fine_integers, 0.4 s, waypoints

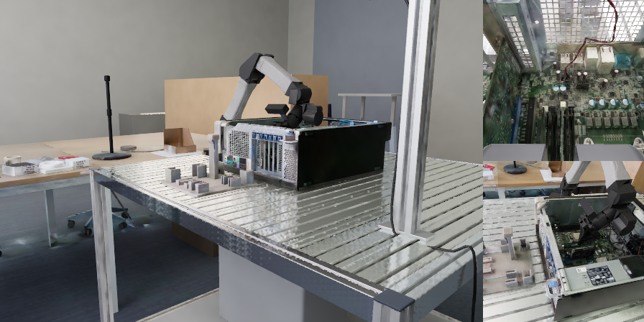R 360 159 50, 39 -63 -67, -86 -51 -3, 0. Camera 1677 -135 283, -98 12 -18, 12 99 0
36002,15908,5043,22245,-12874,10040,0

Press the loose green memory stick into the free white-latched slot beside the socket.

36032,15923,5181,22228,-12933,10094,1464
